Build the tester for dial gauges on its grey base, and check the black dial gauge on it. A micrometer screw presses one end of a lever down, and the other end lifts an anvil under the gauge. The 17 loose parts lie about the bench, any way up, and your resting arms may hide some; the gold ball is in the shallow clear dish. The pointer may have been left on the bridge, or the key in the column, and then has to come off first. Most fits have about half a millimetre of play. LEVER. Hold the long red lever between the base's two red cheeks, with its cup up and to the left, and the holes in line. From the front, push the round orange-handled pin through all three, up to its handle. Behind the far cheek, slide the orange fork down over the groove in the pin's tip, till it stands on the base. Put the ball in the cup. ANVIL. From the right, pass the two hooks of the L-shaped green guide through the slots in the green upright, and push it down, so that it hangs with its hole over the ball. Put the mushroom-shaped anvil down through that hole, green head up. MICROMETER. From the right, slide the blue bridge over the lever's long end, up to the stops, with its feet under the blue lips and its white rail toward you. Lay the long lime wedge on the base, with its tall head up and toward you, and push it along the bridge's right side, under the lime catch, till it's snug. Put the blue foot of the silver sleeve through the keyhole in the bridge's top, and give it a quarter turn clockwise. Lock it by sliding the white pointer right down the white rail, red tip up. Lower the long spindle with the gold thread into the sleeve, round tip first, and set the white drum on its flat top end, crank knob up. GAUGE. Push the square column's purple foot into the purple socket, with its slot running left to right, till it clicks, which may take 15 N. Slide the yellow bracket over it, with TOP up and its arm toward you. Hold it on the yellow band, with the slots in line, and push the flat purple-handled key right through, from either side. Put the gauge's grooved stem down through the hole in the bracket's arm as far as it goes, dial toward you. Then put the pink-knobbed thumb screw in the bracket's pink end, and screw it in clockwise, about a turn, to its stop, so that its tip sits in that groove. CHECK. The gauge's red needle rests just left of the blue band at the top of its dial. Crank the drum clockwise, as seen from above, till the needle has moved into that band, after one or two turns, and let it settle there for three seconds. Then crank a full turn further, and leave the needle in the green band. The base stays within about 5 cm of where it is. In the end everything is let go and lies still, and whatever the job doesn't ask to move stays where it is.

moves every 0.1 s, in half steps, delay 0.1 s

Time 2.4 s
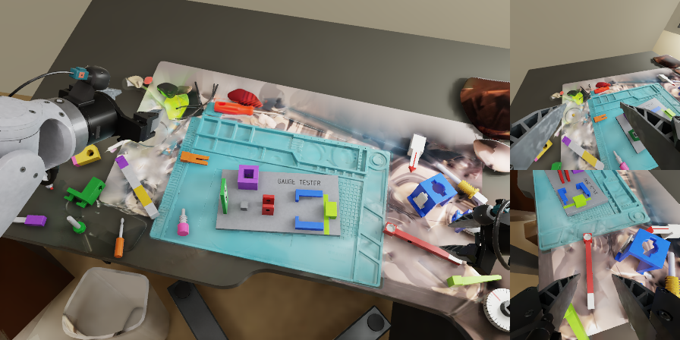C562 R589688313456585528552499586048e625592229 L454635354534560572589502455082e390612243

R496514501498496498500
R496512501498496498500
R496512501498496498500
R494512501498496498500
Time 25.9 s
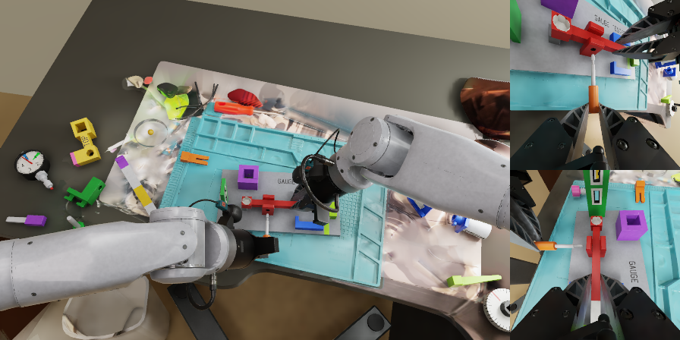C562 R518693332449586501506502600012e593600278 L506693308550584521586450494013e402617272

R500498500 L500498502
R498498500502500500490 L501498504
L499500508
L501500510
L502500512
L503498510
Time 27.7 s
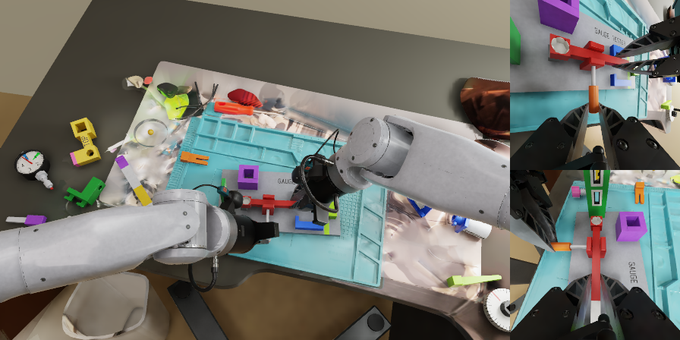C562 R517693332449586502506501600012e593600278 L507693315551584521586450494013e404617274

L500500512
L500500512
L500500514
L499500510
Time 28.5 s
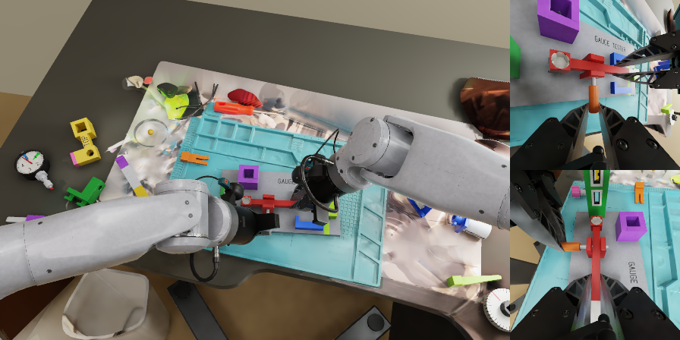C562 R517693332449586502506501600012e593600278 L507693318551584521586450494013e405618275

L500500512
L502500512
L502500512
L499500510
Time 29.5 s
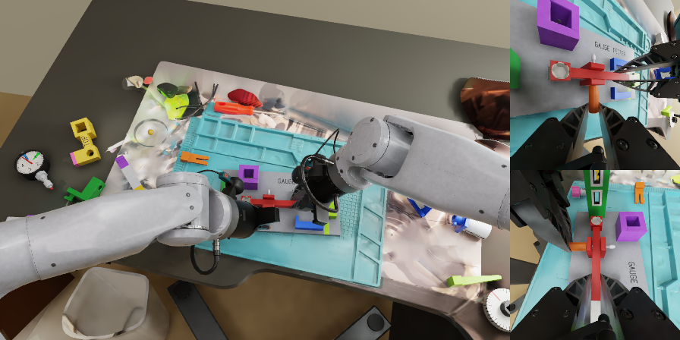C562 R517693332449586502506501600013e593600278 L507693321550584521586450494015e406618276

R500500500500500500510 L500500502500500500509
hold
hold
hold
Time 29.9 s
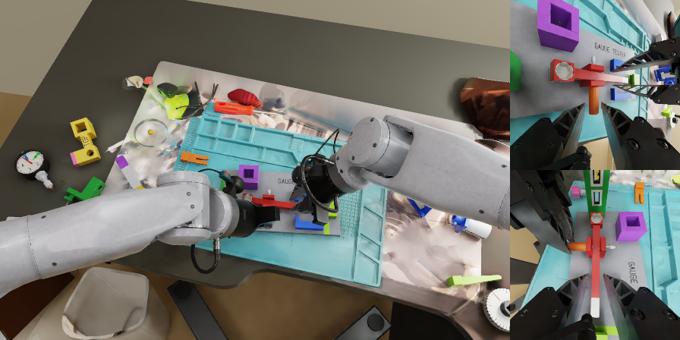C562 R517693332449586502506501600023e594599278 L507693322550584521586450494024e405617276

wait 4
R512480498 L487480494
R524462499 L474458489
R545452504 L464458491505510503500
R557450504 L460470491507520505500
R555458503 L465478493507520505500
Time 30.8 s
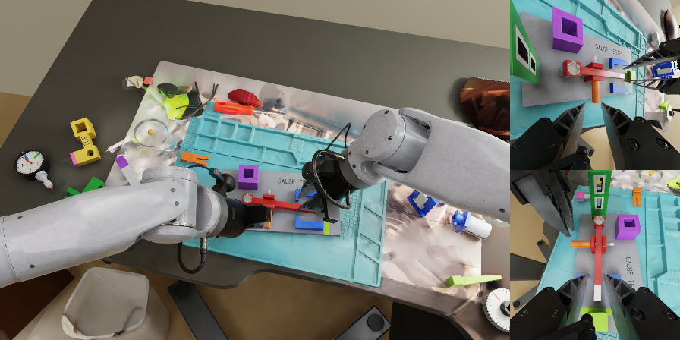C562 R524685331449586501505502600023e599596275 L501687319550585518587452487024e401612273

R563468499 L467488496507520505500
R570474496 L471496496507522505500
R577474500 L467502496507522507500
R549482501 L479502497505514503500
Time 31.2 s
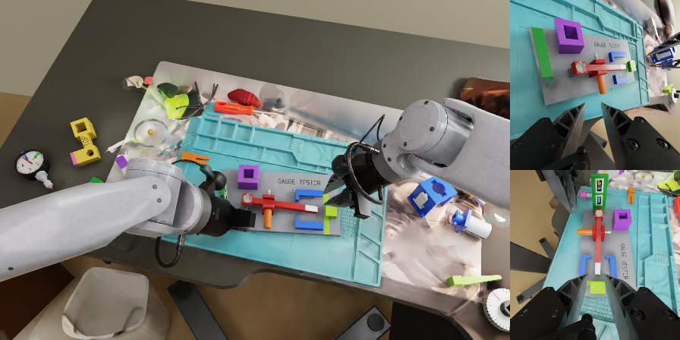C562 R536679330449586501505502600023e605592269 L495685317549586515585456471024e398608271

R549484501 L479502497503514504500
R560480496 L475504493505522505500
R576476498 L469504496507524507500
R551484501 L479504497505514505500
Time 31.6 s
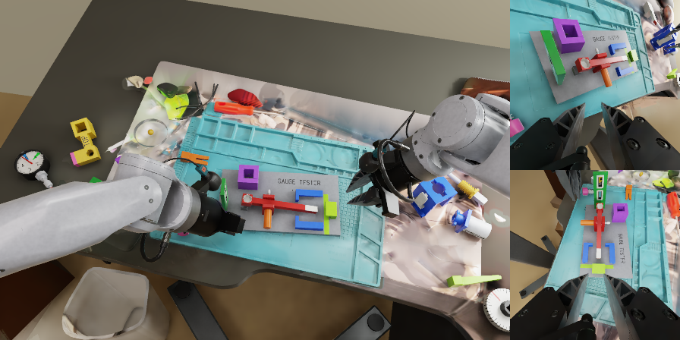C562 R547676329449586501505502600023e609589265 L490686316548587511581460457024e397607269

R551484501 L480504503505514503500
R560478498 L476504501505520505500
R577474500 L469504506505522507500
R551484501 L482502502503514504500
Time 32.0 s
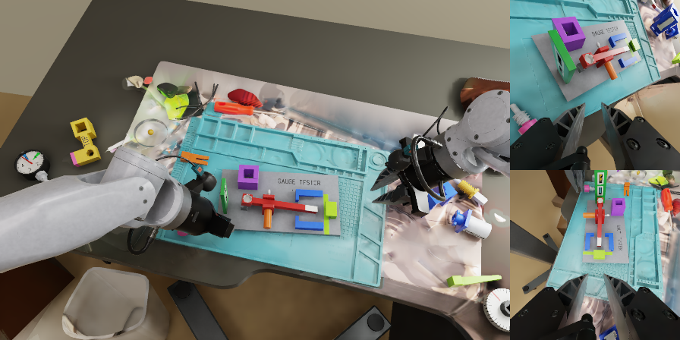C562 R558672328449586501505502600023e613588260 L486686317546589507576465445024e396605269

R551484501 L484502512505514503513
R562480497 L478504519507522505513
R577474500 L475504526507524507508
R549484501 L486502516503514504500e506486515
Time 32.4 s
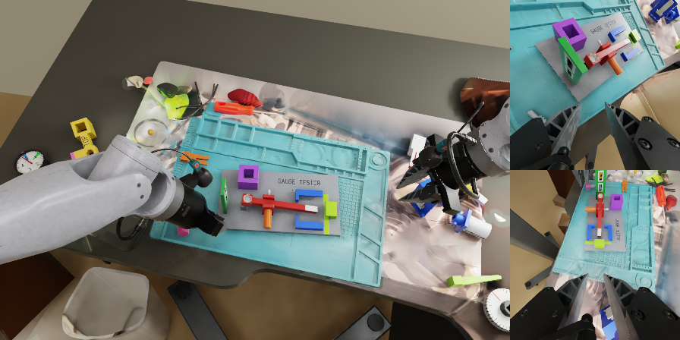C562 R568668327449586501505502600023e615586256 L481687320543590505569470434036e396604270

R549484501 L488502516503514504511e506482517
R562480496 L479502523505520505511
R578474497 L476502530507524507506
R549484501 L484502518505514503500
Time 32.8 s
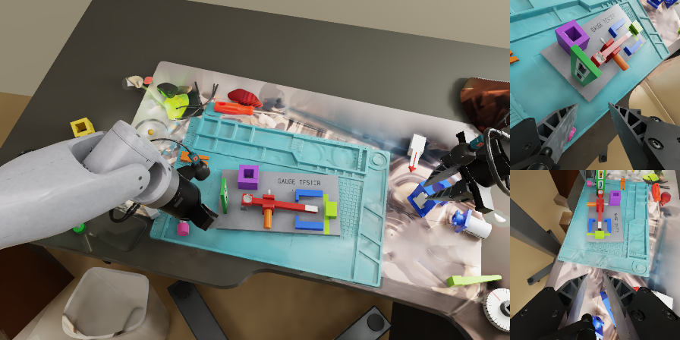C562 R579665326449586501505502600023e617585253 L477687324541591502560475424046e398602273

R549484501 L486502516505514503500
R560480496 L480504519505522505500
R576474498 L478504527507524507500e511478525
R549484501 L486502518505514503500e509478519
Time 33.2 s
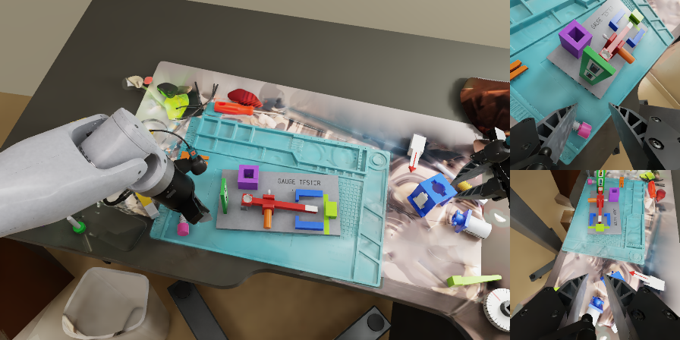C562 R590661325449586501505502600023e618585251 L474688328538592500550479416046e399601276

R521492503 L479502523505520507500
R502496502 L468504533507532509500
L465502553509536509500
Re496486503 L466504563510536511500
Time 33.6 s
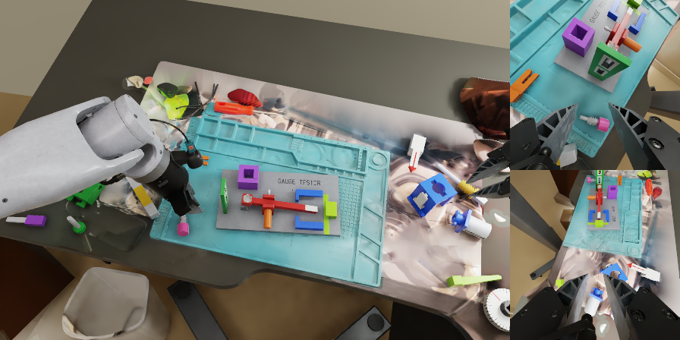C562 R592661325450586501506502600023e618584251 L468689334533594497534485407046e402598281

Re497484505 L482502543507522507500
L486502544505518505500
L480504557507526507500
L482502559507524507500
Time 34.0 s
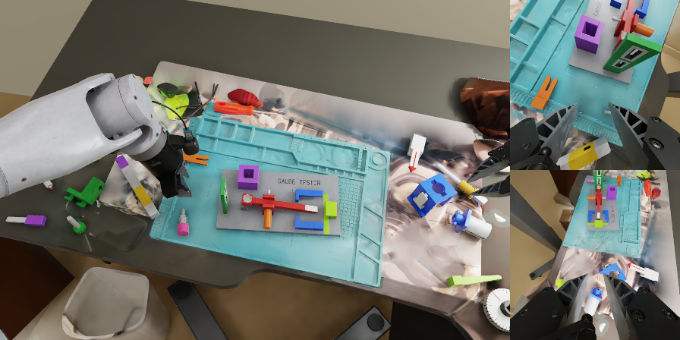C562 R592660326450586502506501600023e618583251 L464689345528596497517492402046e408596287

L482502557507524507500
L480504559507524507500
L481504555505522507500
L488502532503512506500
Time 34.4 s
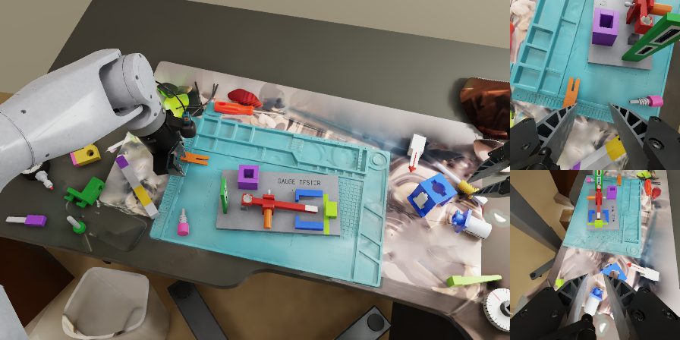C562 R593660325450586502506502600023e618583251 L461689356524597497500496400046e415596294

L491502525503510506500
Re497488505 L489502526503514504500
Re497486505 L492502527503512504500
L491502521503508504500
